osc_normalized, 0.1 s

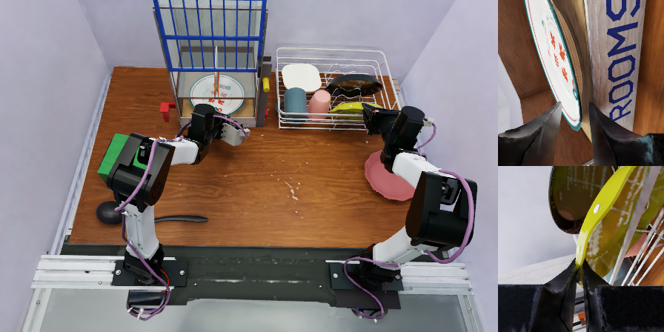R 473 -322 181, 96 0 -29, -29 -1 -96, 4. L 505 170 79, 86 -24 -46, -44 13 -89, 29. Camera -168 68 934, 49 -3 -87, 1 -100 5

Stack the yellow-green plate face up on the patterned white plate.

[0.000, 0.000, 0.000, 0.000, 0.000, 0.000, 1.00, -0.014, 0.004, 0.005, 0.000, 0.000, 0.000, 0.31]
